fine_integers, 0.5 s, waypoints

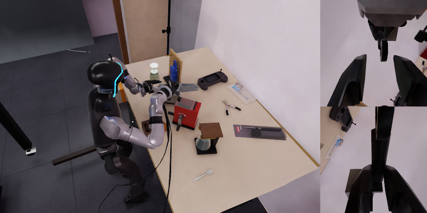R 373 20 257, 83 52 -20, -10 49 87, 15. L 303 74 226, 74 -54 40, 11 -49 -87, 35. Camera 29 -636 965, 23 60 -77, 93 -36 0
37265,2044,25682,5078,18605,11582,1488,30340,7364,22586,-8892,12044,-21753,3528

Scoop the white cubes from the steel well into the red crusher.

37335,2027,26167,5079,18454,11671,0,31007,6876,22841,-8113,12429,-22294,3629
